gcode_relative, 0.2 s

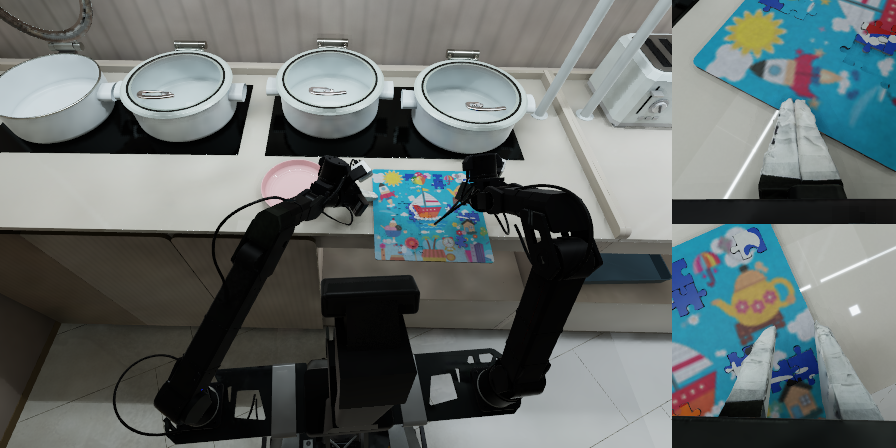R 441 -370 53, 58 -34 -74, -50 -86 0, 32. L 489 -102 15, 36 -79 -50, -91 -41 -1, 0. Camera -113 44 809, 54 -4 -84, -6 -100 0

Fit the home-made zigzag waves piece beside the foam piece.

T1 G91 G1 X7.7 Y-53.4 Z0.2 A-0.1 B0.4 C-7.3 S33.0
